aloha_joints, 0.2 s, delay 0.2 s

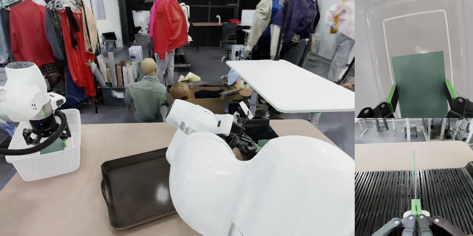R joints -80 -74 101 -107 14 101 103, 495 -271 74, 0 -89 -46, -100 0 1, 2. L joints 5 11 2 -128 6 153 -16, 598 476 35, 22 7 -97, 33 -94 1, 80. Camera -135 33 533, 89 -3 -46, -4 -100 0
[0.081, 0.191, 0.028, -2.236, 0.106, 2.664, -0.288, 0.91, -1.400, -1.290, 1.756, -1.874, 0.240, 1.761, 1.798, 0.02]

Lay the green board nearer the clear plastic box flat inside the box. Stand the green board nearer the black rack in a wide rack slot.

[0.076, 0.222, 0.034, -2.240, 0.120, 2.701, -0.301, 0.46, -1.401, -1.291, 1.759, -1.877, 0.242, 1.766, 1.799, 0.00]
